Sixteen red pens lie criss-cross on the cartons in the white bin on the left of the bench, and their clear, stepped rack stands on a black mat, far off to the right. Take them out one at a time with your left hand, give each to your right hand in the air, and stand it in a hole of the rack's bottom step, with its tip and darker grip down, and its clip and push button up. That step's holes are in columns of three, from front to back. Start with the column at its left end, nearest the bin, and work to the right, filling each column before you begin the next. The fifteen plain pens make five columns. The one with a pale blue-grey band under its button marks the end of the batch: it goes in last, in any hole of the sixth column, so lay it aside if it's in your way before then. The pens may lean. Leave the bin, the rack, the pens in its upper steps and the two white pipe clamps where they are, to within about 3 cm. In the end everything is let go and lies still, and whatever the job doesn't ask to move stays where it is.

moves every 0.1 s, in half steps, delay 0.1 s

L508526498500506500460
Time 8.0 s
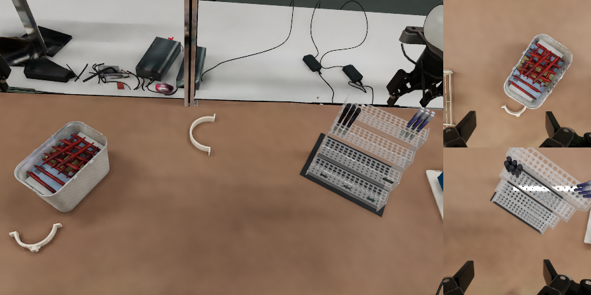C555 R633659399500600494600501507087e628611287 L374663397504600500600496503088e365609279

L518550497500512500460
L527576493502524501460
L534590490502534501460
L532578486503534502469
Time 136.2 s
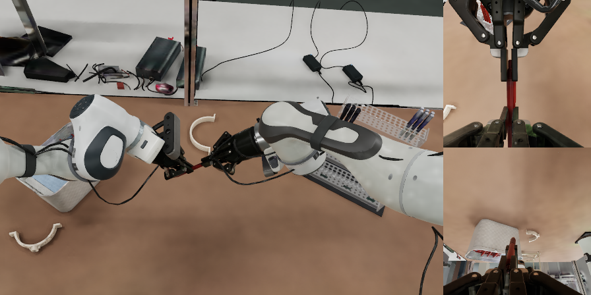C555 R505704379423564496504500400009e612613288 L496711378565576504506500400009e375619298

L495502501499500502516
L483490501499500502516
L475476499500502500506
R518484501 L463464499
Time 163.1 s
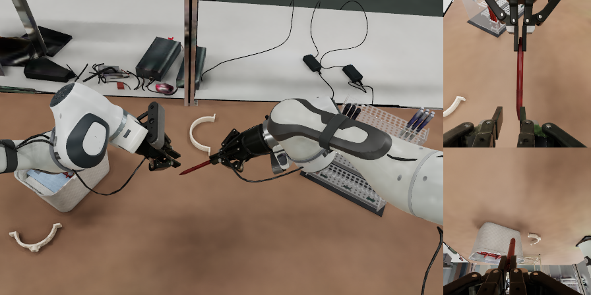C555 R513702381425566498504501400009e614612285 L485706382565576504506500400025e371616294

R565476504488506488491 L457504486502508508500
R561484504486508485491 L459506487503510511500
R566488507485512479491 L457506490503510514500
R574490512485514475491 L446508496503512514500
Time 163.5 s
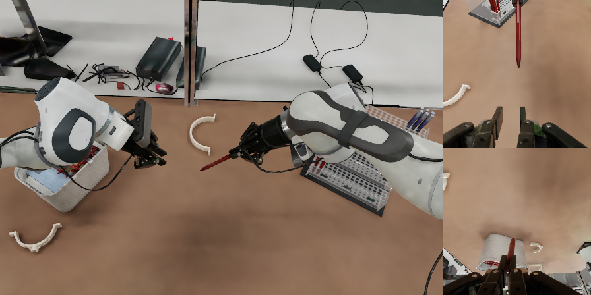C555 R526699383432573498500497400009e617610281 L476707383561579504505502400025e370614290

R582486519485516475491 L436510501506512517500
R585482521485516475491 L428514503507514520500
R584482523485516475491 L427516505505514522500
R582480526486518473491 L427516505507514523500
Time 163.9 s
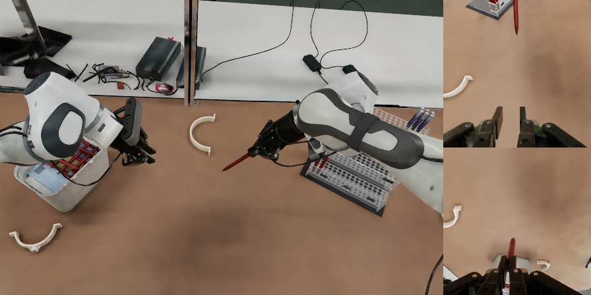C555 R542699386445584499490492401009e619609279 L466707385557582503501503400025e369613287

R580480530486518473491 L427516505507516523500
R577482530488518474491 L427516505507516523500
R577482530488518474491 L427518505507516523500
R580484530489520472491 L426518507504516524500
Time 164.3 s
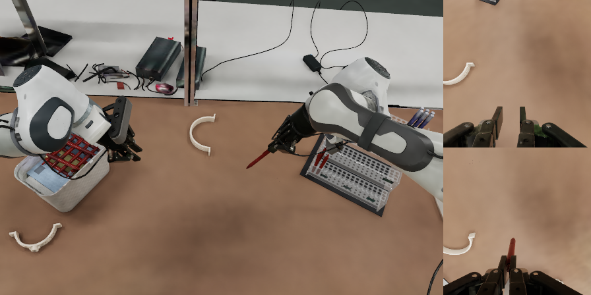C555 R556697390459591500479490403009e620608278 L456709387551586503496506400025e368612285

R580484530489520472491 L426516507504514524500
R580484530490520473491 L428516508504516524500
R581484532490520473491 L428512511505516522500
R581486532493520473491 L428512511505516522500
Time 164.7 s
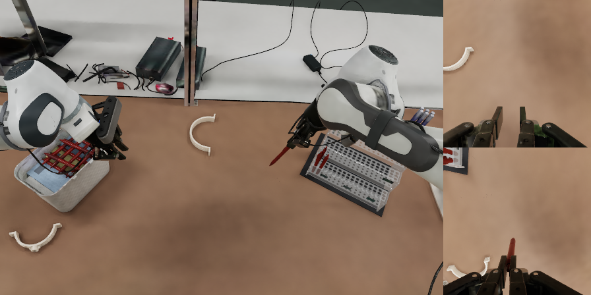C555 R570696393474597501468492406009e621608278 L445711389543590502491507401025e367612285

R582486535493522473491 L430510512505516522500
R581488537493522473491 L427510512504516521500
R578490537493522473491 L430510512504516521500
R579492540495518478491 L431508514504516521500
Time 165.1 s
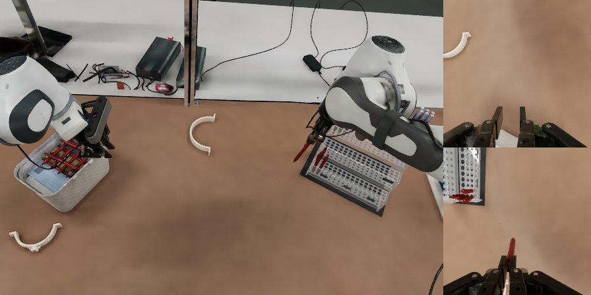C555 R583694395488599502458497409009e622608278 L436713391538593502487508401025e366611284

R579496543494516483491 L432508515504516521500
R582500547495514485491 L433506514503516523500
R560504541495510490491 L452504511501514517500
R557504541494506494491 L451504512501514517500
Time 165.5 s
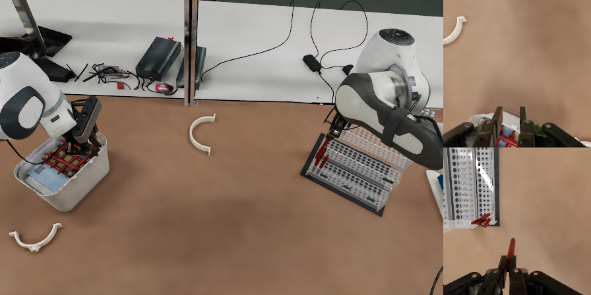C555 R599692399500600502451502413009e623609279 L425714393530595502482508402025e365611284

R560504543494502499491 L446506512501516517500
R573500546 L437508516502516520500
R559502542 L450506514501514517500
R563506543495498501491 L449508516501514517500
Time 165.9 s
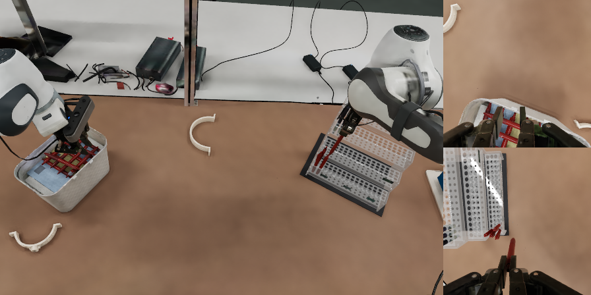C555 R608691401501600502448502414009e624609281 L418715394525597502478508403025e365612284

R564512545495496501491 L447508515500516519500
R572514548495496501491 L439510517500516519500
R556514543495496501491 L451508515500514516500
R537540543495496501491 L449510518500514516500
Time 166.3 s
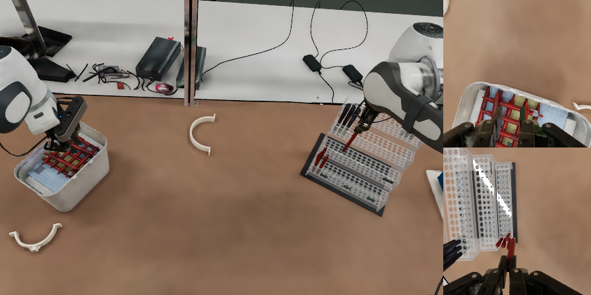C555 R621691405501600502448502415009e626610283 L409716396519598502474507404025e364612284

R518568544495496501491 L444512520499516518500
R510588546495496501491 L440514522498518520500
R500604547 L436516525498518520500
R493612543 L434518528499518518500
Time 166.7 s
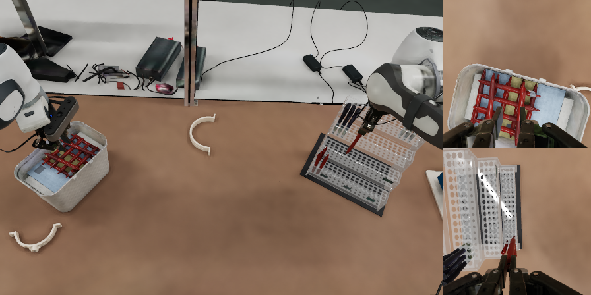C555 R624700408501600501448501415009e627611288 L400716397511599502469505405025e363612285

R487610537 L439520528497516517500
R485584528 L455520524497514512500
R483572525 L457520525497514512500
R482562522 L458520526497514512500
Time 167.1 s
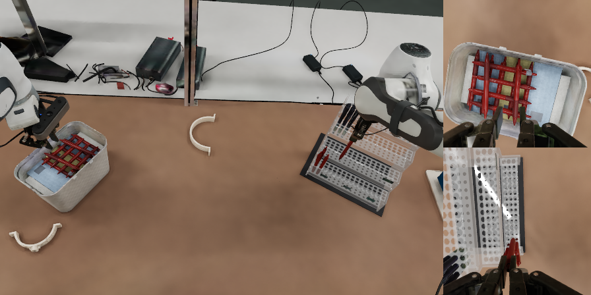C555 R623713411501600500448500415009e627614294 L392717399506600501465504406025e361612286

R483558520 L457518525497512512500
R483556520 L460518525497512510500
R486546520 L473516521498510508500
R486542520 L476516521498510508500
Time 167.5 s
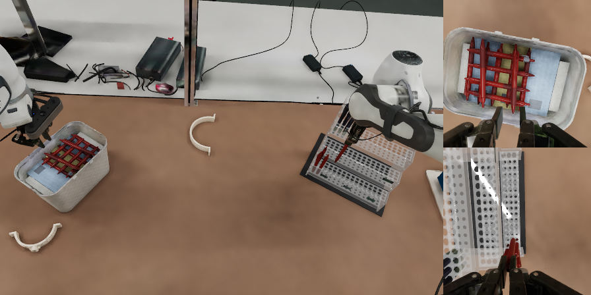C555 R622718412500600500448500414009e626615296 L386718401504600501463502407025e360613287

R487538518 L480516518498510508500
R487538518 L480514518496510507500
R487538518 L479514520496508507500
R487540518 L479516520496508507500
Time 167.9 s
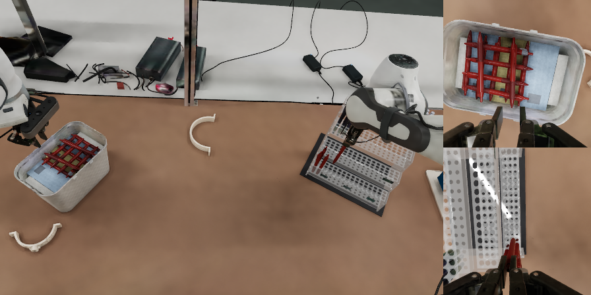C555 R622721412500600500449500414009e626616297 L383718401503600501463502407025e360613287

R487540518 L478516522499508506500
R488536516 L483516520499508506500
R488530516 L489516519499508506500
R489524514 L494514517499508506500
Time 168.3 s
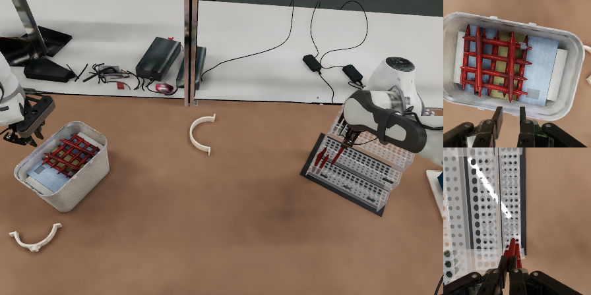C555 R622724412500600500449500414009e626616298 L381719402502600501463502407025e359613288

R489522514 L497514517499510506500
R489520514 L499514518499510506500
R489520514 L499514518497508505500
R492518514 L502514515498506503500
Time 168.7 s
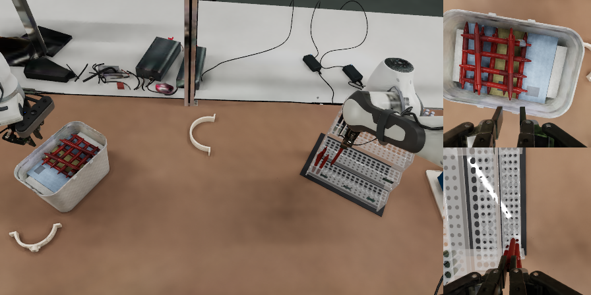C555 R621724413500600500449500414009e626617299 L380719402501600501461501408025e359614289

R493514512 L504510512
R497506512 L503506507
R498498511
R499494509 L498496496
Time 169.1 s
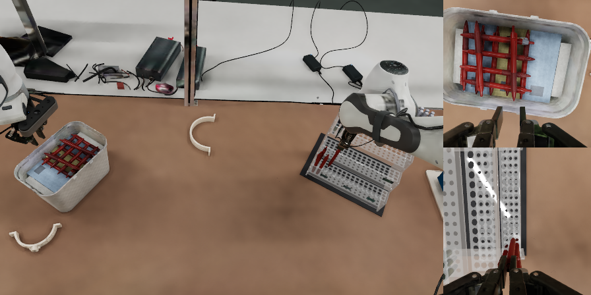C555 R620727414500600500450500414009e626618301 L381721404501600500459500409025e358615291

R501494503 L498494496
R501496498 L499494495
R501498494 L497496493
R501500494 L497496493
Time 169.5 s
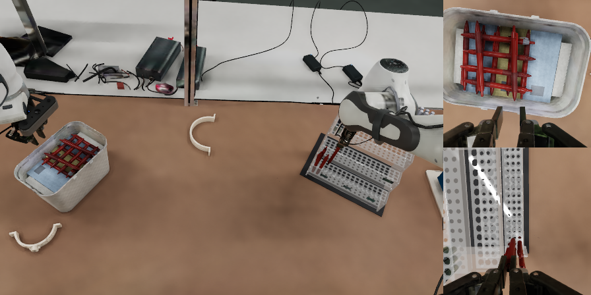C555 R620726415500600500449501414009e626618301 L381721405500600500459500409025e358615292

R501500494 L497496493
R500498496 L497496493
L499496495
L499498495
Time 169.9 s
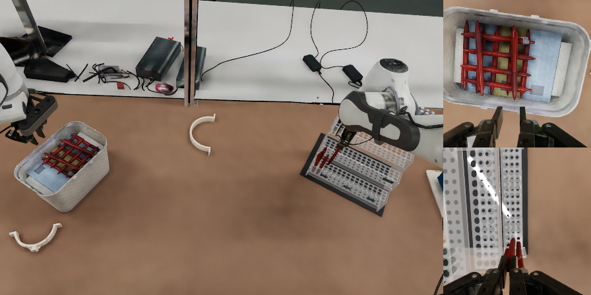C555 R620726415500600500449500414009e626618301 L381721405500600500459500409025e358615291

L499500495
L501504494
L500504496
L502504497
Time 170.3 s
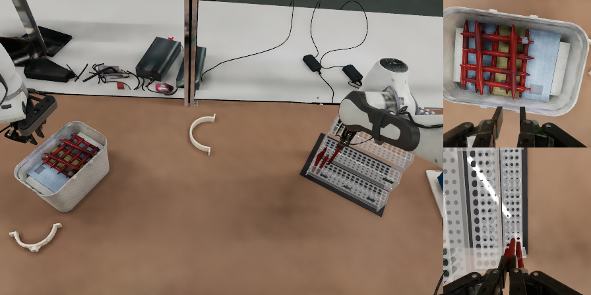C555 R620726415500600499449500414009e626618301 L380720404500600500459500409025e358615291

hold
hold
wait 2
R497502501 L526512492
R493504503 L551526482
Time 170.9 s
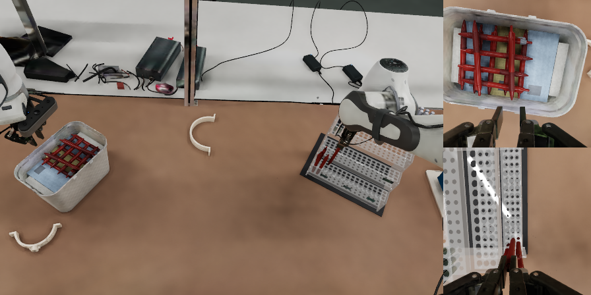C555 R620726415500600499449500414009e626618301 L381721403499600499459499409025e358615291

R493506503 L555528479
R491508507 L562542474
R490510508 L557548476
R492512509 L544544482
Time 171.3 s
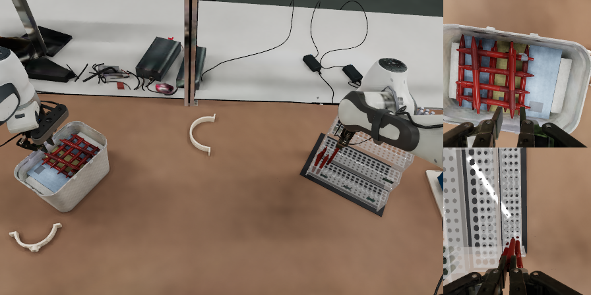C555 R619726414500600499449500414009e626618301 L390726400500600499460499408025e360615291

R491514511 L531548488
R492516514 L518546497
R491516515 L512546503
R491516515 L509544508
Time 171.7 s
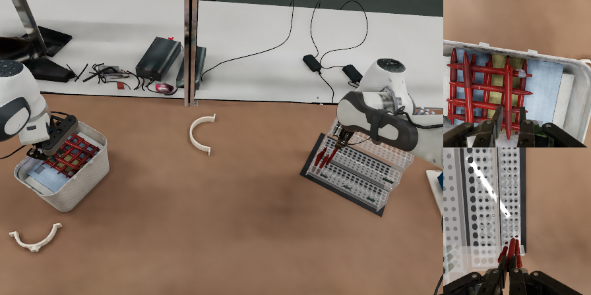C555 R618727415500600499449499414009e626618302 L393731397499600500460499408025e361615291

R491514515 L509542512
R491514515 L508540514
R492512514 L507536516
R492512514 L507534516
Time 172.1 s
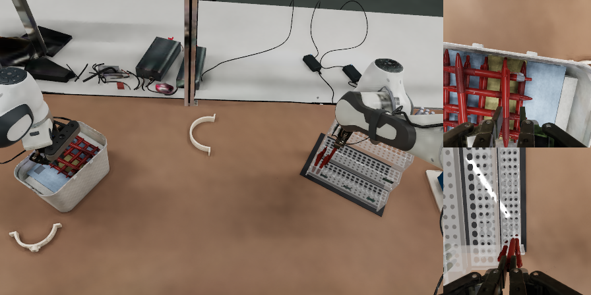C555 R617728415500600499449499414009e626619303 L393736396499600500460499408025e360616293

R492514514 L505532515
R492514514 L506532513
R493514515 L506526513
R495512513 L508520514
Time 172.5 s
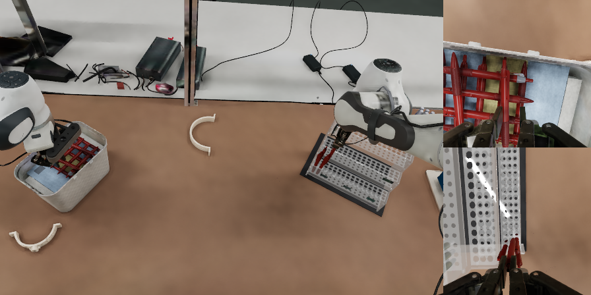C555 R617728415500600499449499414009e625619303 L393739396499600500460499408025e360617294

R495510513 L508516514
R495510513 L506514513
R496510511 L506514513
R496510511 L506514513
